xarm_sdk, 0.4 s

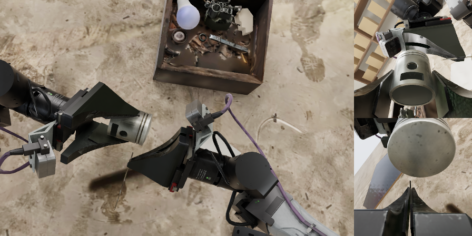R 77 -8 258, -4 100 0, 71 3 -70, 1. L 124 29 301, -13 -98 13, -58 -4 -82, 57. Camera 11 3 866, 27 -9 -96, 30 -94 17
right.set_servo_cartesian([76.7, -7.9, 257.6, -90.0, -45.5, 2.2])
right.set_gripper_position(13)
left.set_servo_cartesian([124.0, 28.5, 300.9, -80.7, -34.2, 167.5])
left.set_gripper_position(556)

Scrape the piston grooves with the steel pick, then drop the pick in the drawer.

right.set_servo_cartesian([99.1, -10.5, 249.1, -90.9, -67.1, 0.9])
right.set_gripper_position(0)
left.set_servo_cartesian([115.9, 27.8, 321.8, -67.7, -50.9, 156.9])
left.set_gripper_position(151)
